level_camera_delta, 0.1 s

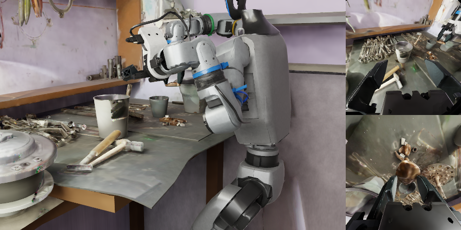R -2 143 1189, -6 100 -4, -92 -7 -39, 41. L -77 82 862, -53 27 81, 83 -7 56, 82. Camera 272, 0 21 98, 100 1 0

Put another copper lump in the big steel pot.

R506483505496526501459 L500500500500500500501
